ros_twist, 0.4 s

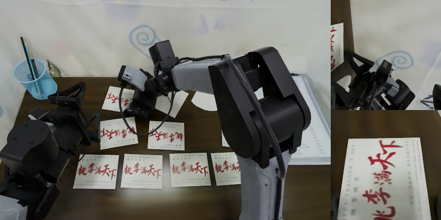R 427 22 17, 17 69 -71, 97 -25 0, 98. L 339 117 142, 92 -30 -23, 28 12 95, 98. Camera 62 -15 580, 48 -11 -87, -11 -99 6

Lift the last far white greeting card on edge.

right_twist: {linear: {x: -0.001, y: 0.000, z: 0.002}, angular: {x: 0.00, y: 0.00, z: 0.00}}
right_gripper: {position: 0.098}
left_twist: {linear: {x: 0.000, y: 0.000, z: 0.000}, angular: {x: 0.00, y: 0.00, z: 0.00}}
left_gripper: {position: 0.098}
